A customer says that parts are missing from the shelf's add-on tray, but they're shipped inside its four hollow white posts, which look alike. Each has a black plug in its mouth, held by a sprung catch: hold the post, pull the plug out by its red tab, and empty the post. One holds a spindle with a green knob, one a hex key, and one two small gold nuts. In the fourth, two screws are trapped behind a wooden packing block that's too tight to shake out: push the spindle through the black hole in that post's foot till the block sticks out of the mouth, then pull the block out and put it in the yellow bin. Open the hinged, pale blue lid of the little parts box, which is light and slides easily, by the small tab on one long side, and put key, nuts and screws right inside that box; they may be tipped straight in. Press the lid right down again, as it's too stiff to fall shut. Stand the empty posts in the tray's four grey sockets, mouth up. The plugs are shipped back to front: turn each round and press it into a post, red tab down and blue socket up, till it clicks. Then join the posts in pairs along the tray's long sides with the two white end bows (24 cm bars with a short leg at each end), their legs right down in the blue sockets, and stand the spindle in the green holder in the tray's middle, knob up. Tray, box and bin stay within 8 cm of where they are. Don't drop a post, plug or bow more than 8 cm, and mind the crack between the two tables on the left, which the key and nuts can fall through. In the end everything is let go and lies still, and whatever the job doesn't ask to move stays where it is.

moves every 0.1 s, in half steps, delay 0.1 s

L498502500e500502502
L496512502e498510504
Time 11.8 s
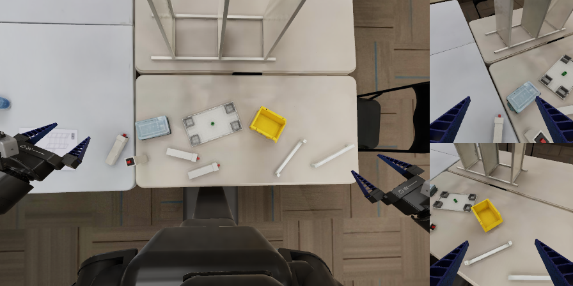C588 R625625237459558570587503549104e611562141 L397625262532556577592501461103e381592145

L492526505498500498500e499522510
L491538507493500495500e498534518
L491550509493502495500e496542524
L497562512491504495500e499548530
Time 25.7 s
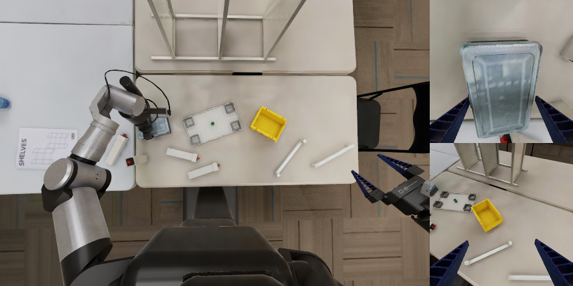C588 R625625237459558570587503549104e611562141 L428704273504598482522482404102e411614227

L500502498500500502481
L500500500500500500488
L500500500500502500488
L500500500500500500488
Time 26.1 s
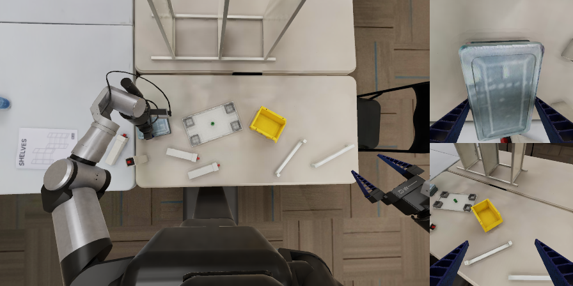C588 R625625237459558570587503549104e611562141 L428704273504598483522482404097e410614226

hold
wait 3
L500492500517500504490
L500486500531500507490
L506482495539506508490
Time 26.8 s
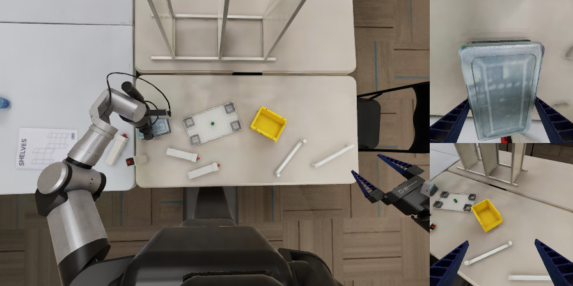C588 R625625237459558570587503549104e611562141 L427703273501600491524491403097e406614223

L509480493545504509490
L511480489545504509490
L512482485543506508490
L512484483545506507490
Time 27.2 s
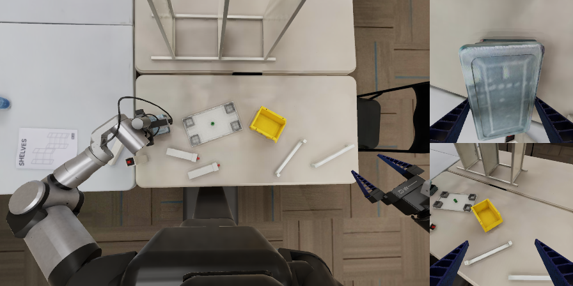C588 R625625237459558570587503549104e611562141 L427698273492595529522530407097e392613210

L512486481545504509490
L512488477543504510490
L512490477543502510490
L511494475541502508490
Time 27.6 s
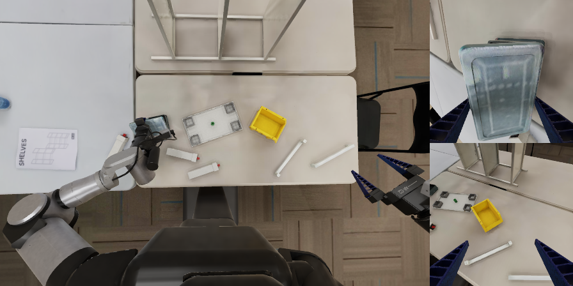C588 R625625237459558570587503549104e611562141 L427694272485580558518560422097e388617200

L511496473541502508490
L507496473543500510490
L507502471541500510490
L503504472541500512490
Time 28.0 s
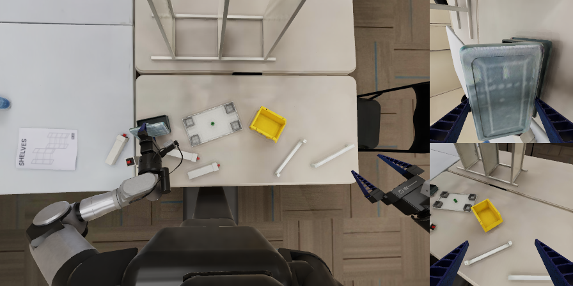C588 R625625237459558570587503549104e611562141 L429691268481554582512584447097e391627189

L501506474543500512490
L501508474543500512490
L500508476542500514490
L498508480533500513490
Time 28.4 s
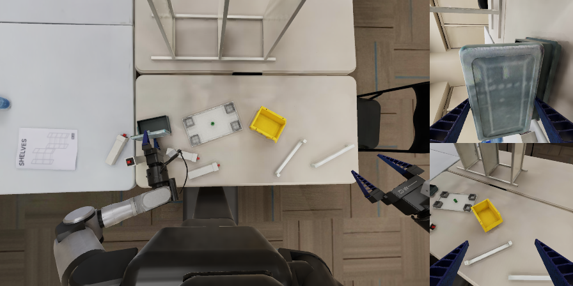C588 R625625237459558570587503549104e611562141 L431690263479517596505599484097e400637180

L499508486525498509490
L497506492513498505490
L498504498
hold
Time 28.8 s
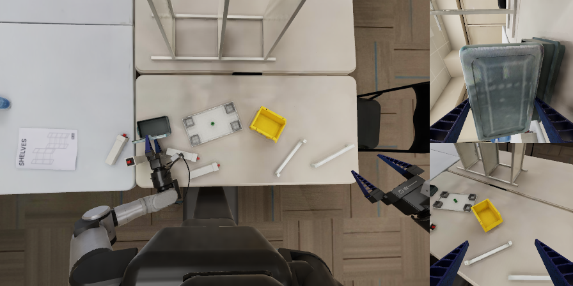C588 R625625237459558570587503549104e611562141 L431691262478506597501600495097e406642179

hold
L498500500500500502514
L498500500500500502507
L498500500500500502505
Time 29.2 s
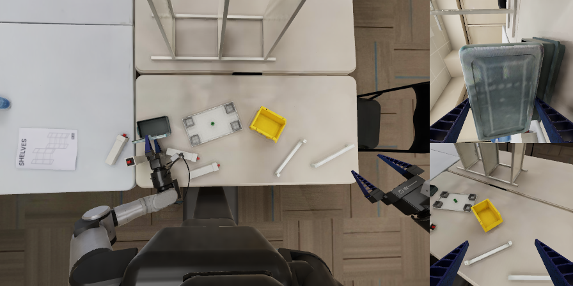C588 R625625237459558570587503549104e611562141 L430691262478505597501600495101e406642179

hold
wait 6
L506500477
L510498457
L514502442498500496500
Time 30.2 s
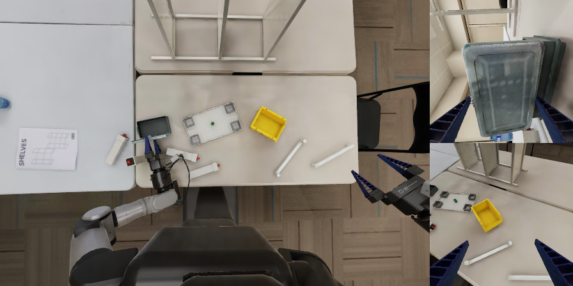C588 R625625237459558570587503549104e611562141 L431691259478504597500600495102e406642178

L514500442499500492500
L510500445502498476460e499498450
L505500449502496460460e494492446
L498498440504494443472
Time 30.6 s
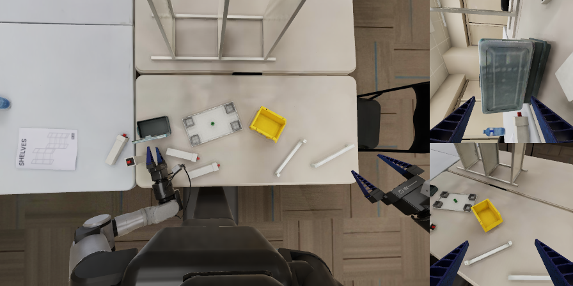C588 R625625237459558570587503549104e611562141 L433690248478506597512599497078e406642170

L499496430507496433491
L500498424505496431500
L502496423505496429500
L502494425505496429500e480468446
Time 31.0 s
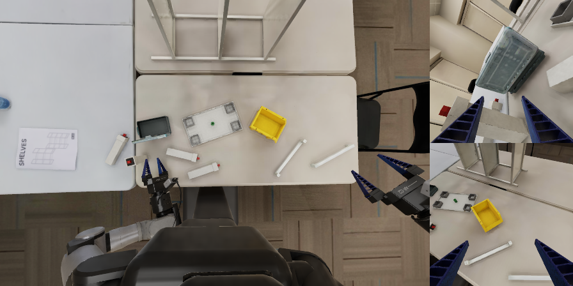C588 R625625237459558570587503549104e611562141 L433689232480512597565576504060e401637160

L500496426505496431500e482466446
L494500438504494441500
L493502448503494449500
L479506470503492453500
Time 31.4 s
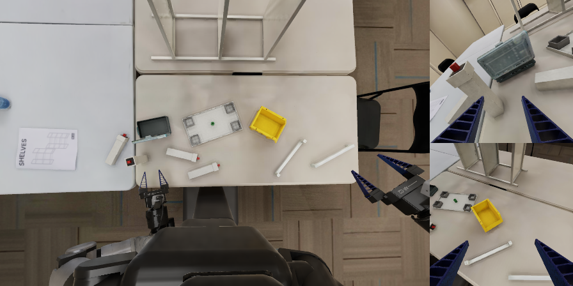C588 R625625237459558570587503549104e611562141 L433688219483516597592539509060e398631153

L465514488502488458500
L447522510502484462500e487484495
L432528525502480464500e488486501
L438524524502482476500
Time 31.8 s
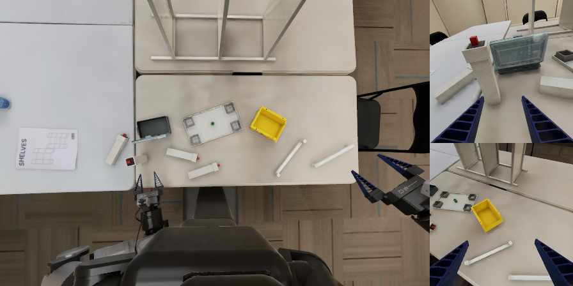C588 R625625237459558570587503549104e611562141 L425692220479520596598511519060e395629152

L458516520502488484500
L481508510501494490500
L494500503
L500500500
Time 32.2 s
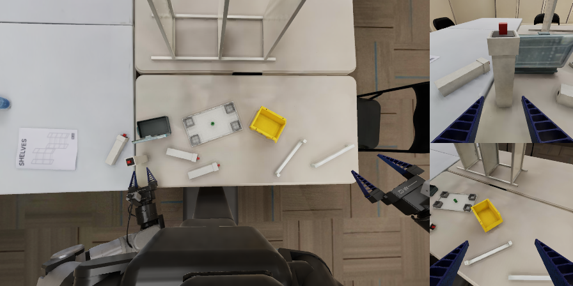C588 R625625237459558570587503549104e611562141 L418695223474521594597501526060e394628154

hold
hold
L496506519
L492508537502500500500
L489506549
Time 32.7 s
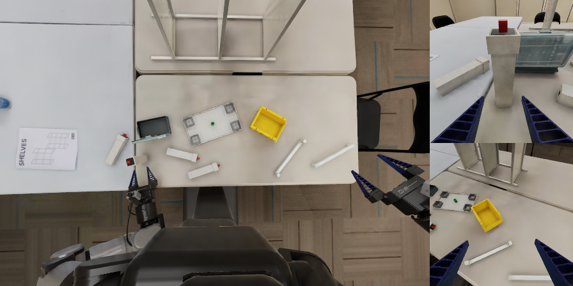C588 R625625237459558570587503549104e611562141 L417696226474521594597500526060e393628155

L489510547
L490506541
L492504535
L494502519502500500460
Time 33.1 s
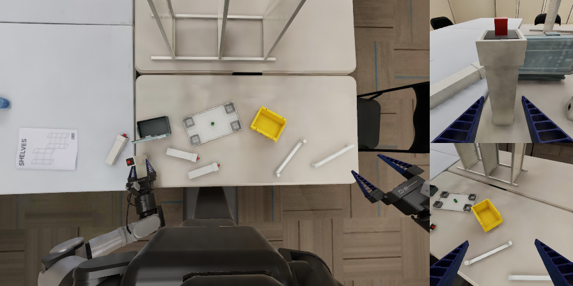C588 R625625237459558570587503549104e611562141 L415698234474521594597500526060e393629159

L497500506502500500460
L498500500500500500460
L500500500500500500467
L500500500500500500467
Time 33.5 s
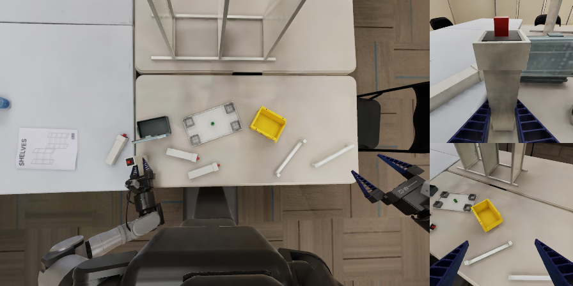C588 R625625237459558570587503549104e611562141 L415698235475520595597500526034e393629160

L500500500500500500467
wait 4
R475506511505502506460 L500476502
R450514523509506513460 L500450502
R413524535514508521460 L513434505502506504490
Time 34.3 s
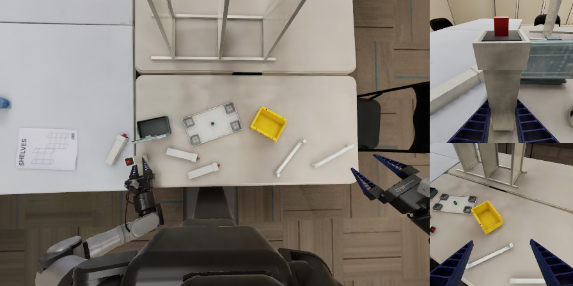C588 R622626238458555572588504548080e611564140 L415694235475521595597501526034e392627160

R390528546517510526460 L527430509505512508490
R374530549519510530472 L550422521507524513490
R375530551519512530489 L567418527510532519490
R372530547517508528500 L578412534512536521490
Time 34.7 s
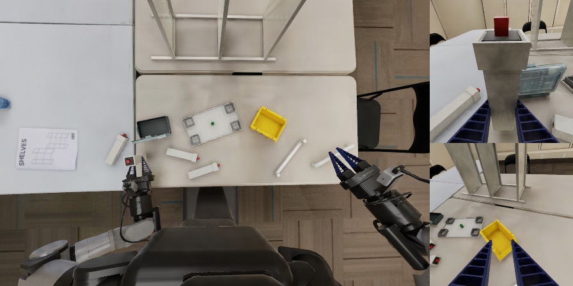C588 R597633250457535584590516539030e611575136 L424677240489513598599511510034e386620162

R372530545515504525500 L582412536512536521490
R374530543508498517500 L582420538510536523490
R373530539501490510500 L583430540509534527490
R373532533492480499500 L583446544509530531490
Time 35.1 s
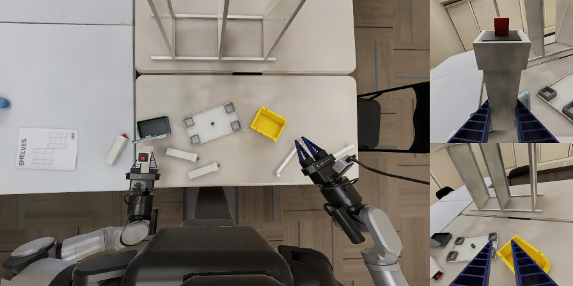C588 R572640259454525585588525541030e615586143 L441661247514507599594531485034e382615168

R374534529485474491500 L585460548509528533490
R376536523478464480500 L588480553506524538490
R377538517473458473500 L588496555504522540490e520534556
R386536508475454468500 L591512559505520544490e533548565
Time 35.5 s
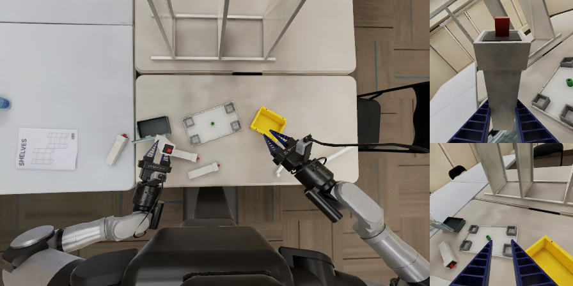C588 R546648264439542567579523557030e622583168 L459658258529511595576558470034e384618177

R430524507477468472500e473412652 L556510534505510526490
R406514528475456456500e428374702 L556518534503510526490
R450532519471462457500e433382670 L537522526500506524490
R434546521459446438500e403384705 L556522538503508528490
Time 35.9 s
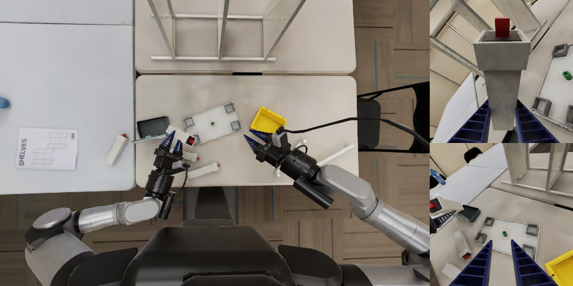C588 R531650263430546555570527566030e621579188 L471662265534516593560572466034e391627187

R416560525450430421500e366398741 L576548554503510548490
R424560524449426415500e355406734 L589544561505512548490
R439560516451422411500e344412719 L578544558503510546490
R454546499454424420500e360416683 L557532542501508534490
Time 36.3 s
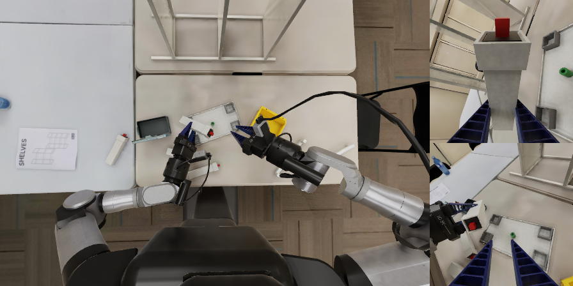C588 R522655268431555547568527568030e616578203 L485671275533526591531588463034e402634197

R452520479459428436500e376420647 L539518530502506522490
R454498467465436453500e397426611 L518510514501502512490
R458480466473450471500e421440576 L506500503
R471476477484468484500e448458544
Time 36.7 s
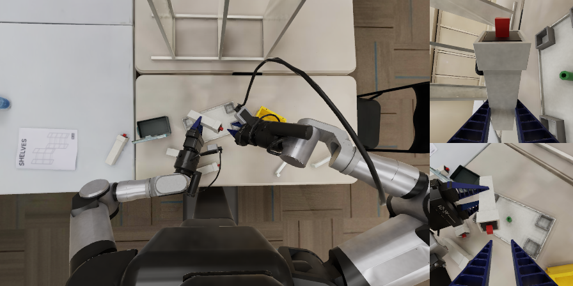C588 R518662268441578522558522578030e606573219 L492675280532530590517591463034e410637204

R490484499497488494500e479482514
hold
hold
hold
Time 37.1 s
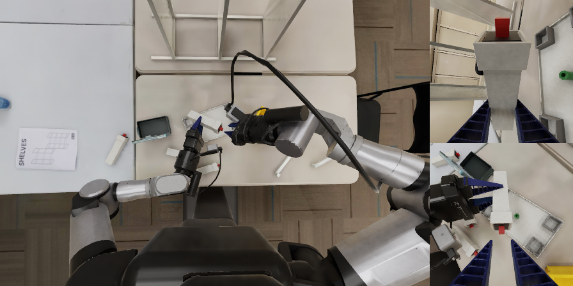C588 R516659267443581513551523583030e600569224 L492675280532530590517591463034e410637204

hold
R492514501
R484528502498500502500
R484530502
R486528501
R486524503
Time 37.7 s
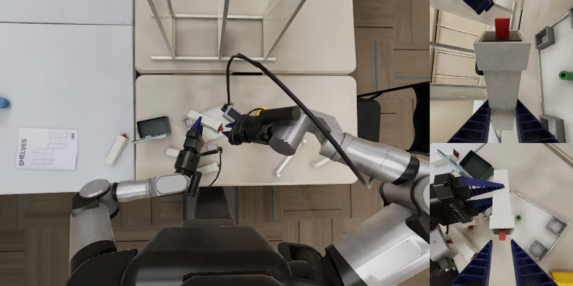C588 R512664267443581512551524583030e598572227 L492675280532530590517591463034e410637204

R488522501e493526511
R494514503500500500470e498520504
R496504500498500500470
R498500500500500500484
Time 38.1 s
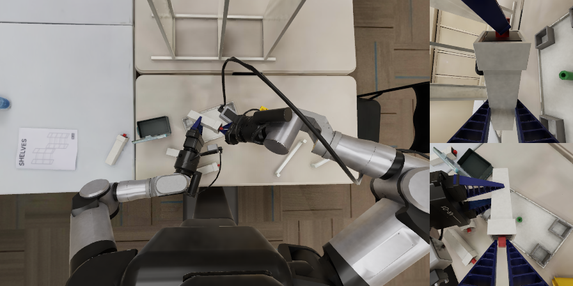C588 R511667267443581512551524583013e597574228 L492675280532530590517591463034e410637204

R498500500500500500490
R500498500500500500490
R500498500500500500490
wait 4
R508496495
R517492490
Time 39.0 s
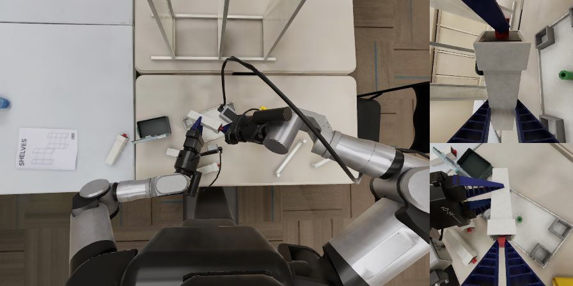C588 R512667267443581512551524582011e598574227 L492675280533530590517591463034e410637204

R531488485 L496502502
R540486480 L494504503
R534490482 L496502500
R526494483
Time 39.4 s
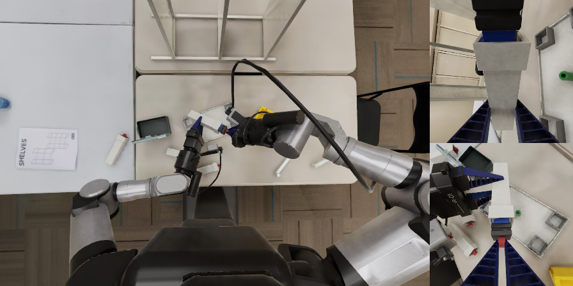C588 R518664264443581512551524583011e602572223 L492675280532530590517591463034e410636204

R517496490 L483486506489492493490
R512498497500502502490e515508486 L465470512476484486490
R506500501502502504490e513512489 L450442523468474481490
R504502502 L442430526462468478490
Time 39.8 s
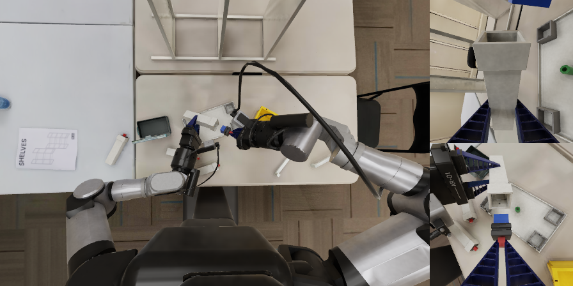C588 R521663263442581513551524583011e605572220 L486673281526541587526584453034e408634206

R497500510503502506490 L458434524474476481490
R496502517503502508490 L472450519484484486490
R486506536507506513490 L487478507491492493490
R473506553512508521490 L498486504
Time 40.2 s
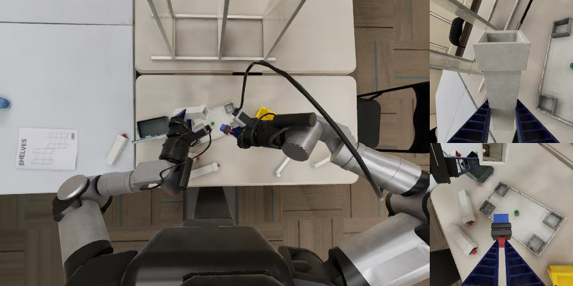C588 R519663267437576517551524583011e606575219 L477662285517555582544570444034e405628211

R477508547510506519490
R484510540510506515490
R490506521505504510490
R498504504
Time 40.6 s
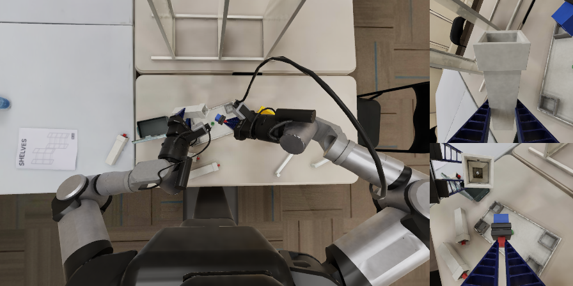C588 R515663275430567524551524583011e606581220 L477662285517555582544570444034e405628211

hold
hold
R502504500
R502504500
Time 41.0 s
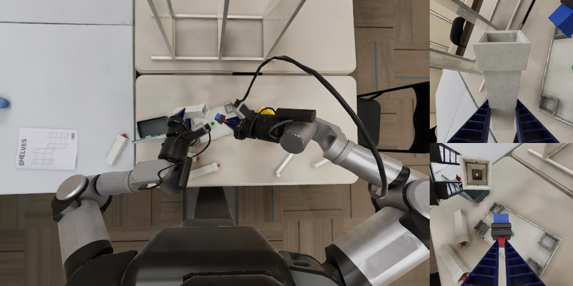C588 R515663275429567524551524583011e606581220 L477662285518555582544570443034e405628212

hold
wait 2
L499500506489492491490
L495498513478484480490
L491488525469472469490
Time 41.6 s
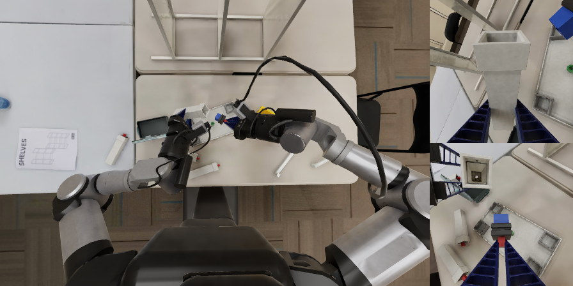C588 R515664275429567524551524583011e606582220 L478663285518560578550563441034e406628213

L489490529458464460490
L490484535455460456490
L486486536453458455490
L487488533453458455490
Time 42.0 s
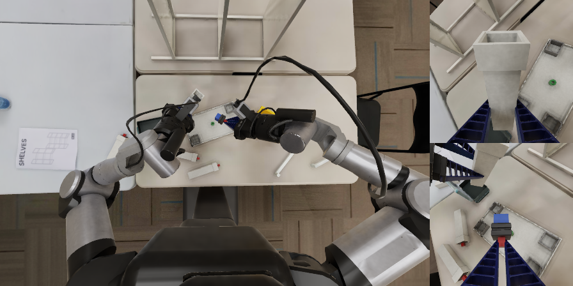C588 R515664275429567524551524583011e606582220 L477661290522579557581517444034e412626219

L485492532451456457490
L485498526454456461490
L484502522454454463490
L483512514456450464490
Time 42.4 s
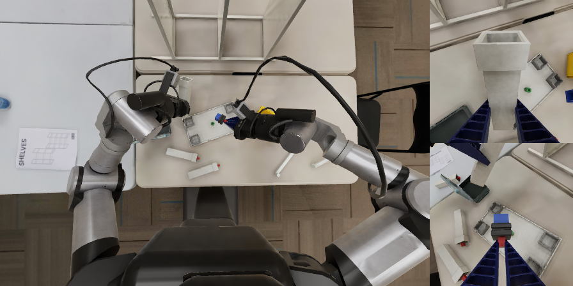C588 R515664275429567524551524583011e606582220 L475660294531587539593480470034e416624224

L481516510459446468490e501486512
L480524502459444474490e494490505
L476528502462444478490
L479536492464440480490
